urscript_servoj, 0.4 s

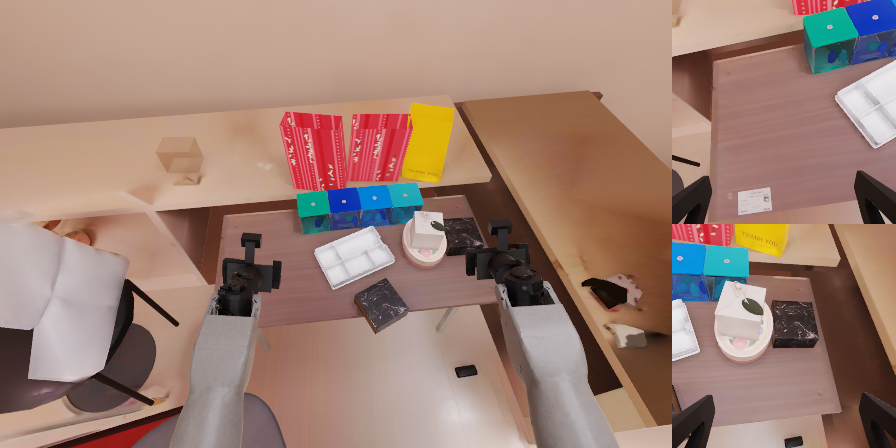R joints 5 -10 0 97 0 -39 -1, 608 -305 392, 80 -11 -59, -1 -99 17, 89. L joints -6 8 0 -97 0 41 1, 587 278 367, 77 6 -64, -3 -99 -12, 89. Torso joints -30. Base. Camera 162 57 1103, 60 2 -80, 1 -100 -2
servoj([0.0816, -0.1688, -0.0078, 1.6923, -0.0070, -0.6861, -0.0174]) # right
rq_move(2) # right
servoj([-0.1125, 0.1349, 0.0000, -1.6958, -0.0041, 0.7123, 0.0195]) # left
rq_move(3) # left
set_torso([-0.030])
set_base([0.000, 0.000, 0.0000])

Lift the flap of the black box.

set_base([0.020, 0.005, 0.0000])
